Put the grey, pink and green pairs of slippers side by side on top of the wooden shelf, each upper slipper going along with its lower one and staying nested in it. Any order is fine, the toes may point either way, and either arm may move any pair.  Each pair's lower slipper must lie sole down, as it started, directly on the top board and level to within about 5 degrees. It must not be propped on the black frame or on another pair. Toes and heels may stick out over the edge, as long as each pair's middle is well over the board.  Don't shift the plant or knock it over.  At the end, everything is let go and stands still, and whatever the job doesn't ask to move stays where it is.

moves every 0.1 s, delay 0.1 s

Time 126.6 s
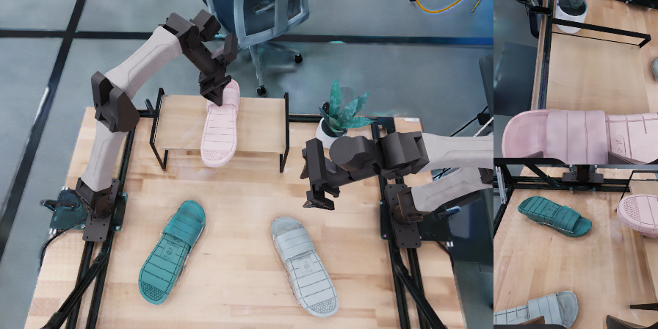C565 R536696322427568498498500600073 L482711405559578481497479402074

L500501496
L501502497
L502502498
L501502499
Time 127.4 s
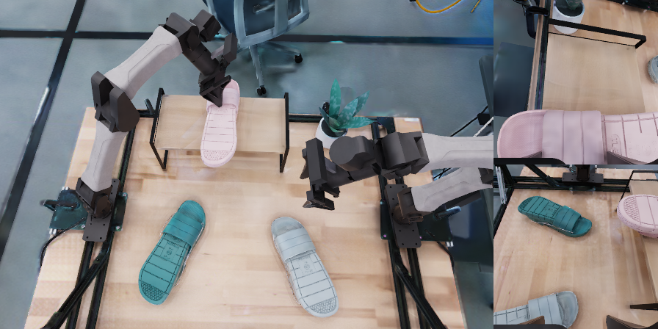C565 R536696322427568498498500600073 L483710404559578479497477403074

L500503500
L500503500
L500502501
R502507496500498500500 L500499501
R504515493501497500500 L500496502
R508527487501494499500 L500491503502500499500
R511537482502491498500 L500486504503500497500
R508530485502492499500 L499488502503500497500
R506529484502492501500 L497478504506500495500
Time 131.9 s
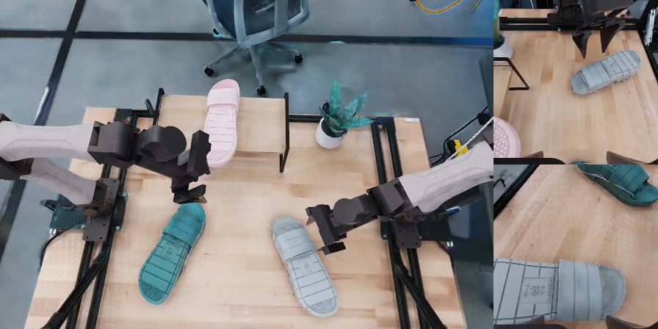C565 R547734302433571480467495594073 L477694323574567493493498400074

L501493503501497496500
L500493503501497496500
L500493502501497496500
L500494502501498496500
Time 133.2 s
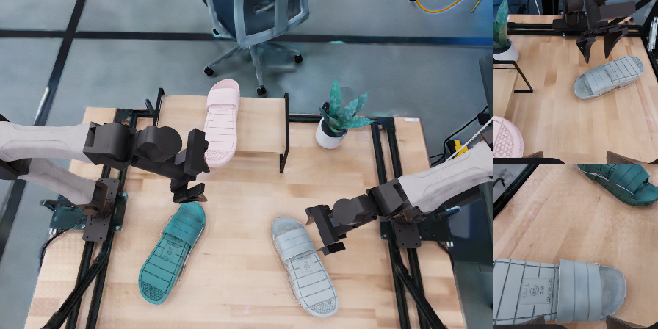C565 R547735302434572480467495594073 L477692324576564496496498400074

R478508495
R480499495499499504500
R482497496499499505500
R485497497498499505500
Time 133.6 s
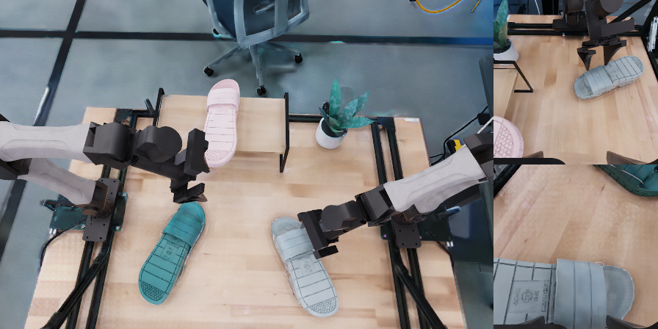C565 R544741302436575481466495594073 L477692324576564496496498400074

R486498498498499505500
R488501498499499504500
R491504498499499503500
R494506499
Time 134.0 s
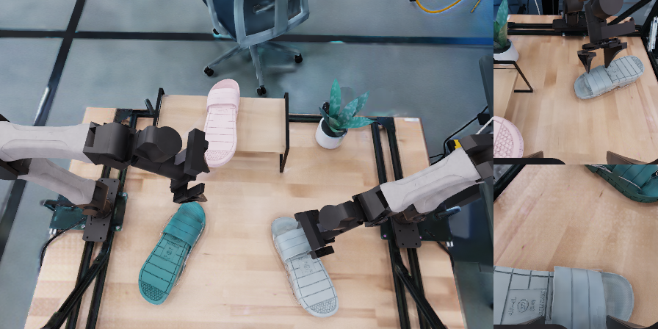C565 R541742301434573481467494594073 L477692324576564496496498400074

R496505500
R495502500
R495500499
R495499498
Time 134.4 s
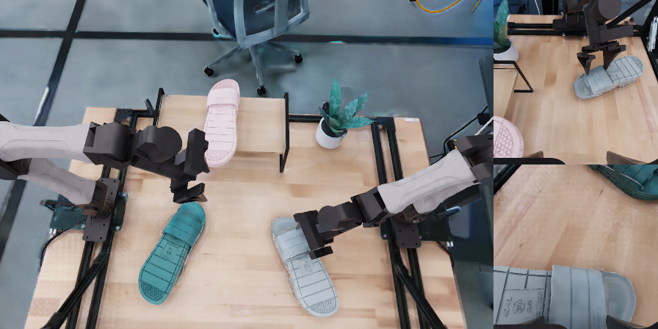C565 R541744302434573481467494594073 L477692324576564496496498400074

R496499498
R497499499
R498500499
R498499499
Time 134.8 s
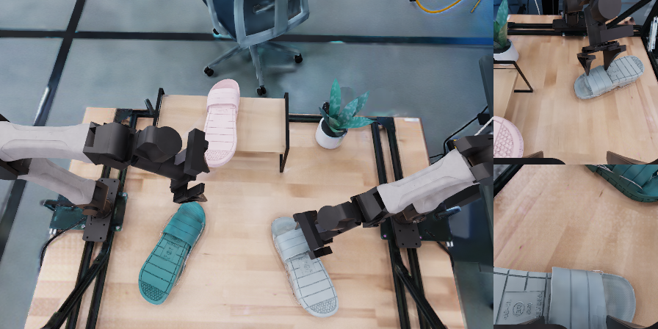C565 R541744302434572481466494594073 L477692324576564496496498400074

hold
hold
hold
R499500503
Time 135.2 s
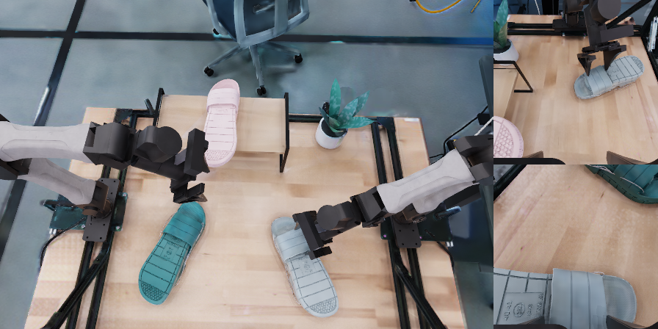C565 R540743301433572480466495594073 L477692324576564496496498400074

R498501505
R497501508
R497501508
R498502506495499499500
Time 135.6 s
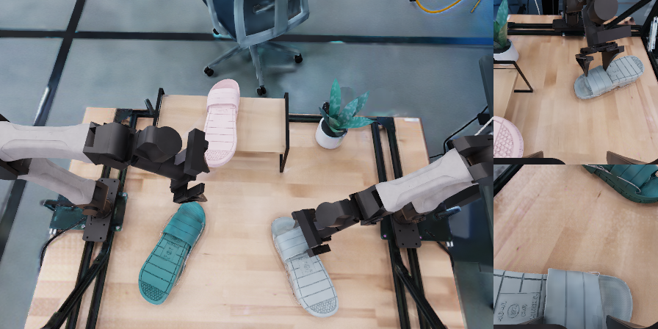C565 R540744303433572480466495594073 L477692324576564496496498400074

R498503505491499497500
R498506505486500495500
R499507503483500493500
R500508500482500493500
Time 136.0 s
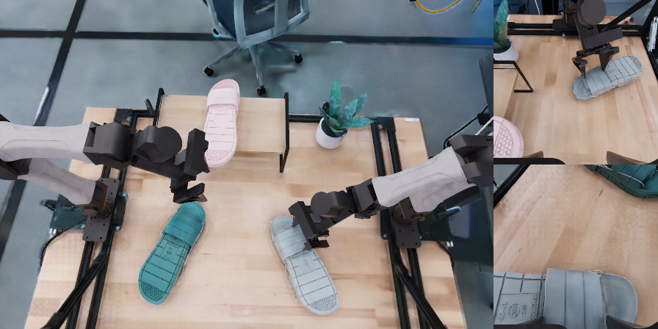C565 R539745305436571471465507594073 L477692324576564496496498400074

R500506497482500493500
R500503498488500495472
R500501498493500497472
R499500500497501498477
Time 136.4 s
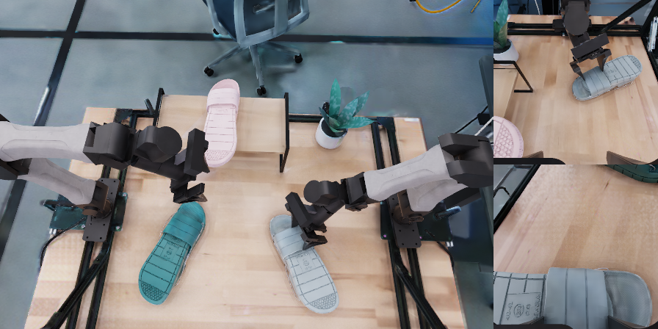C565 R539747304440568459465525591068 L477692324576564496496498400074

R499500500499502498478
R499500500499502498478
R499500500499502498478
R500494497
R501488495
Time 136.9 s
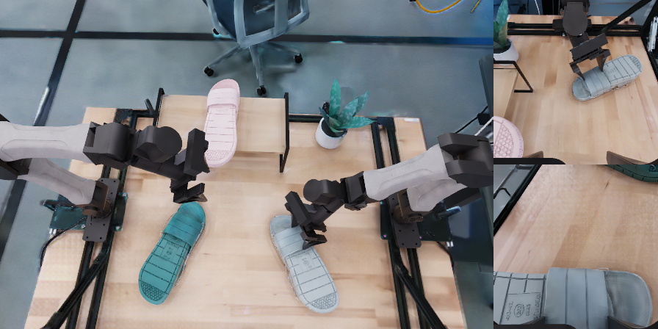C565 R539747304440568458466525590067 L477692324576564496496498400074

R502474493
R503461493
R503464493
R498469494499500503490
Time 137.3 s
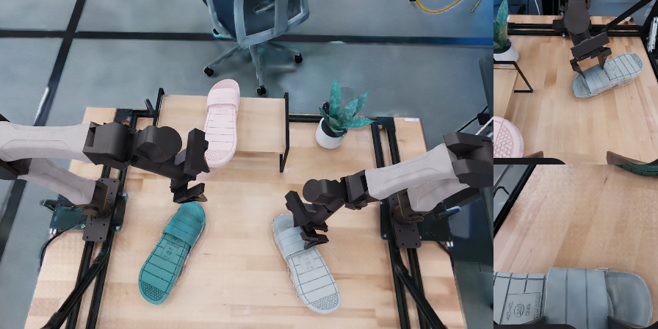C565 R541744304443572460469527591067 L477692324576564496496498400074

R495478495499500504490
R495483496499500504490
R493482496499500506490
R490481495499499507490
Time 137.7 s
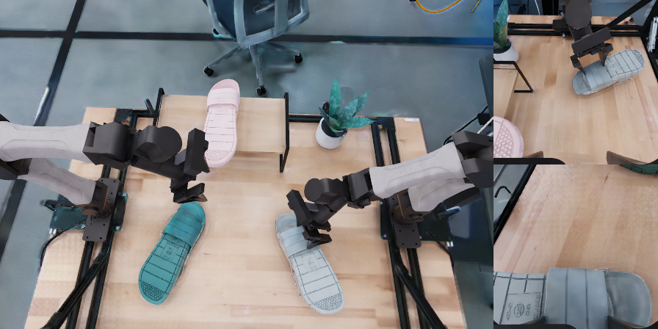C565 R543742304445573460470527592067 L477692324576564496496498400074

R490481496499499507490
R491484497499499506490
R494490498499500504490
R498497498
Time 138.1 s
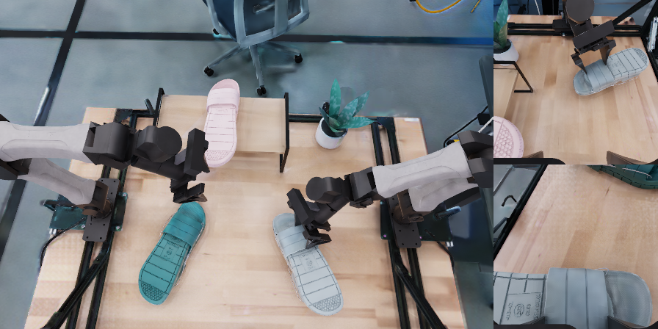C565 R540738303441570460468526591067 L477692324576564496496498400074

hold
hold
hold
hold
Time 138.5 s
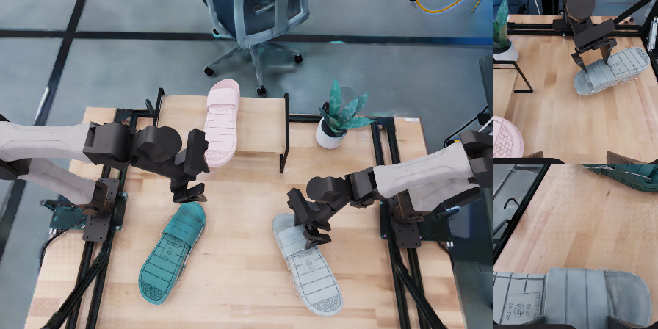C565 R540737303441570460468526591067 L477692324576564496496498400074

hold
hold
R501502500
R502502500
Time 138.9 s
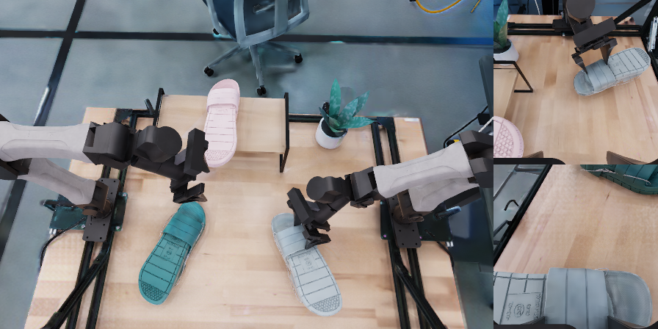C565 R539737303440569460468526591067 L477692324576564496496498400074

R502502500
R502503500
R499495505
R496487510500502499490
R490472519500504499490
R484458527501505500490
R480446536501506500490
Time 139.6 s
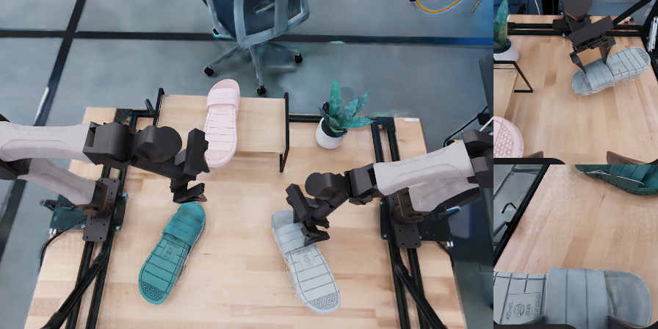C565 R537731307439569462472526593067 L477692324576564496496498400074

R482443539501506499490
R487447541501506496490
R490454541501506493490
R493463543500506491490
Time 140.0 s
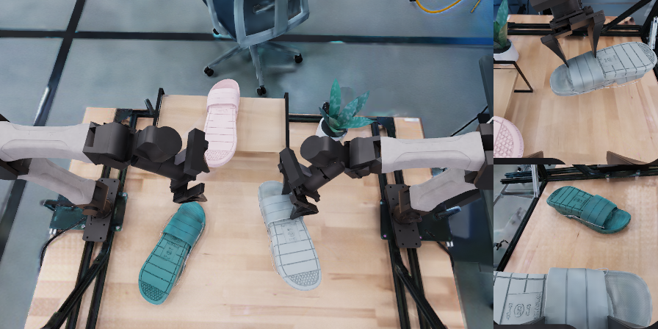C565 R527711319431565469479523595067 L477692324576564496496498400074

R495467545500506490490
R496470550499506491490
R496471552499506491490
R498480547499505492490
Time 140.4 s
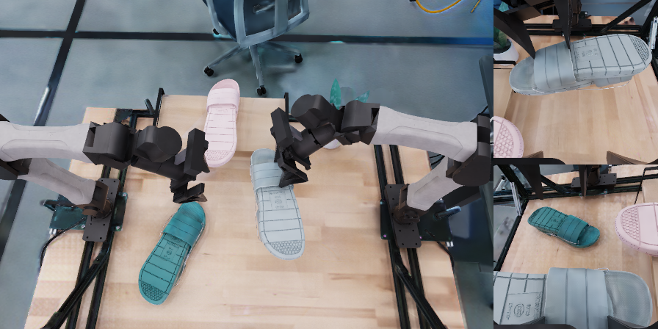C565 R519694339429567479491522597067 L477692324576564496496498400074

R501488541499503492490
R503495535498502492490
R505500522497500493490
R504503525497501494490
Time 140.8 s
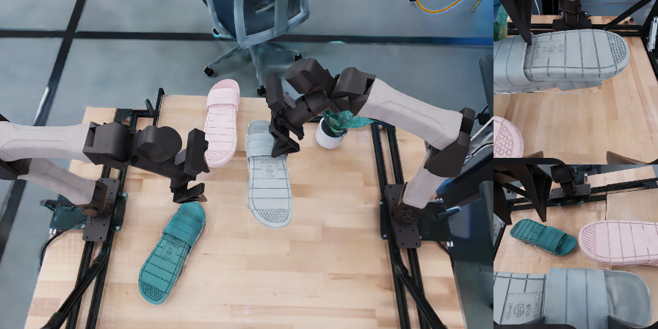C565 R516689354429569484499521598067 L477692324576564496496498400074

R503504529497501495490
R500503538498501496490
R501504532499501496490
R503509531499501496490
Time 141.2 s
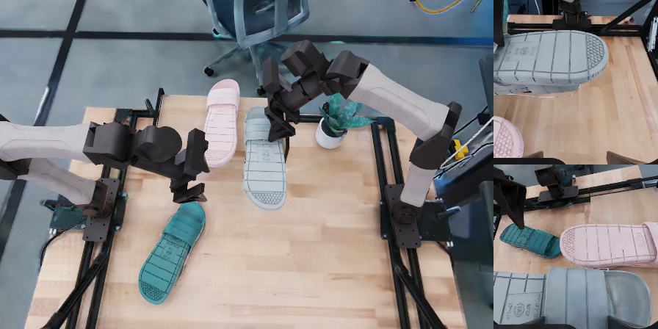C565 R515688363429569486502522598067 L477692324576564496496498400074

R504513529498500496490
R503515535497500496490
R503514528497499497490
R505518530498499497490
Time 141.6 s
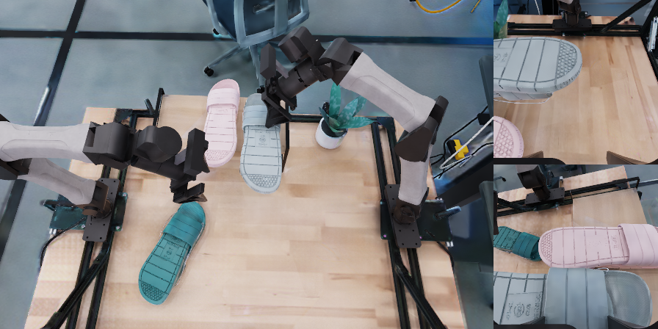C565 R514691377429570489506521598067 L477692324576564496496498400074

R506520529498499497490
R504521532498498498490
R503518526498498498490
R505521527498499498490
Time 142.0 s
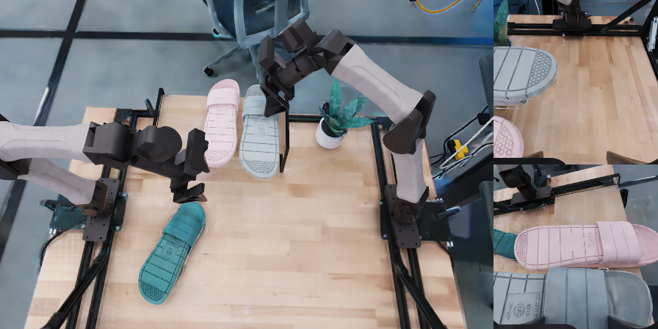C565 R515695386430571490508521597067 L477692324576564496496498400074

R505520523497498498490
R504519522497498499490
R504518521497498499490
R506517517497498498490
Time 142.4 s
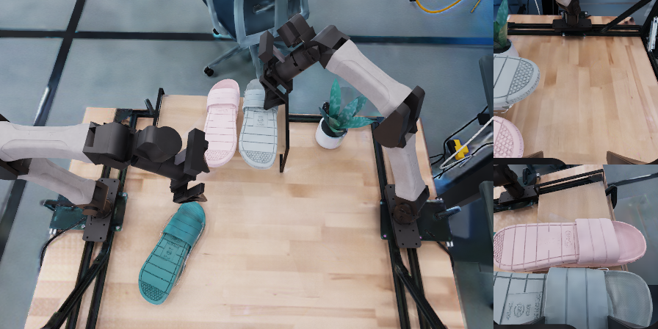C565 R515700395430571491509521597067 L477692324576564496496498400074

R505512508497498498490
R504512501497497498490
R504513495496497498490
R504515495496497498490
